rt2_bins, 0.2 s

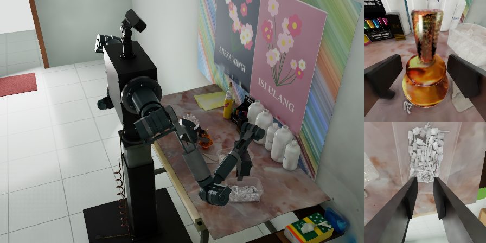R 448 -348 125, -1 -1 -100, -27 -96 1, 22. L 452 47 83, 88 -23 -42, -26 -97 0, 65. Base. Camera -256 -1433 1303, 30 77 -56, 93 -36 0

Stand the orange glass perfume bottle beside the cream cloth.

0 128 128 128 128 128 128 184 118 131 136 128 128 128 44 128 128 128
